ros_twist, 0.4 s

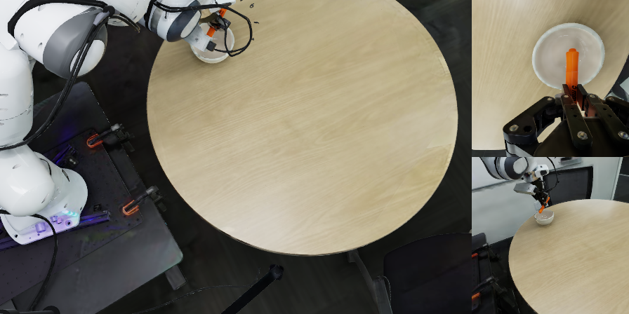R 588 210 133, 25 11 -96, -40 92 1, 17. Camera 249 -463 1316, 15 25 -96, 85 -52 0

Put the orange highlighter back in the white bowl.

twist: {linear: {x: 0.001, y: 0.001, z: -0.001}, angular: {x: 0.00, y: 0.00, z: 0.00}}
gripper: {position: 0.000}
